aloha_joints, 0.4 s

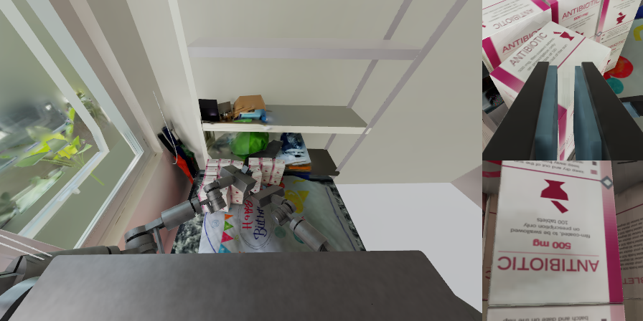R joints 120 -114 71 37 -18 -23 10, 550 -107 82, 68 36 -64, -46 89 1, 81. L joints -112 -110 148 -60 19 34 -33, 559 -51 229, 64 -56 -53, -66 -75 0, 6. Torso joints 14. Base. Camera 70 1 840, 69 -1 -72, -1 -100 0
[-1.948, -1.914, 2.576, -1.052, 0.334, 0.595, -0.573, 0.07, 2.097, -1.990, 1.241, 0.638, -0.306, -0.408, 0.166, 0.99, 0.014, 0.000, 0.000, 0.000]

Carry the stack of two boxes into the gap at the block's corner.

[-2.044, -1.986, 2.576, -0.790, 0.388, 0.452, -0.701, 0.07, 2.230, -2.017, 1.274, 0.372, -0.444, -0.278, 0.350, 0.99, 0.014, 0.000, 0.000, 0.000]
